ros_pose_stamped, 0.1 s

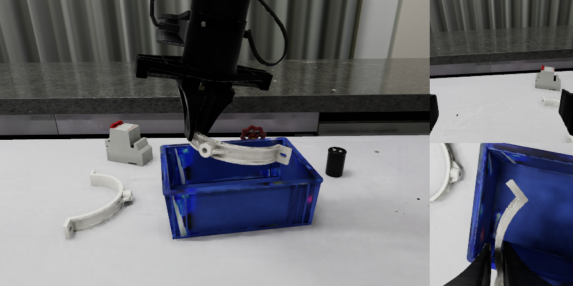R 338 1 124, 9 22 -97, 34 -92 -18, 6. L 187 294 193, 100 -1 -9, -2 -100 -5, 100. Camera -11 -19 252, 92 -1 -38, -1 -100 -1
right_pose: {position: {x: 0.3380, y: 0.0013, z: 0.1239}, orientation: {x: -0.978, y: -0.169, z: -0.064, w: 0.102}}
right_gripper: {position: 0.0060}
left_pose: {position: {x: 0.1869, y: 0.2937, z: 0.1926}, orientation: {x: -0.737, y: 0.024, z: -0.675, w: 0.014}}
left_gripper: {position: 0.0998}

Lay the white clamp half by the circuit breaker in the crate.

right_pose: {position: {x: 0.3522, y: 0.0210, z: 0.1279}, orientation: {x: -0.984, y: -0.102, z: -0.075, w: 0.122}}
right_gripper: {position: 0.0000}
